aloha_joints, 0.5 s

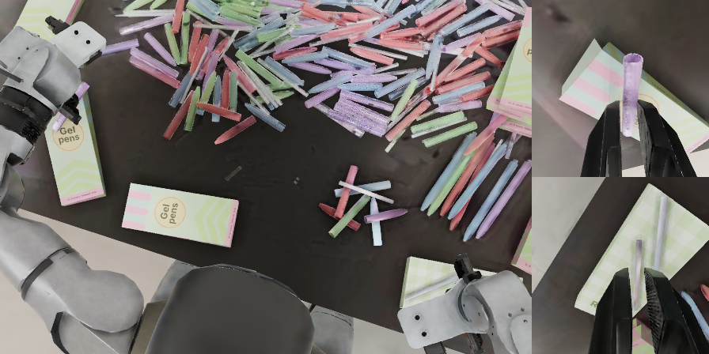R joints -82 -111 101 -36 -5 -8 56, 144 -242 75, -3 1 -100, 77 63 -1, 9. L joints -62 79 -56 17 -26 77 -63, 244 332 63, -3 0 -100, -33 -94 1, 10. Camera 92 -3 951, 15 5 -99, 32 -95 0
[-1.075, 1.374, -0.976, 0.288, -0.447, 1.344, -1.091, 0.12, -1.424, -1.929, 1.760, -0.631, -0.092, -0.140, 0.973, 0.12]

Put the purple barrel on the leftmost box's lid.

[-1.092, 1.353, -1.002, 0.357, -0.426, 1.352, -1.109, 0.00, -1.424, -1.929, 1.760, -0.631, -0.092, -0.140, 0.973, 0.10]
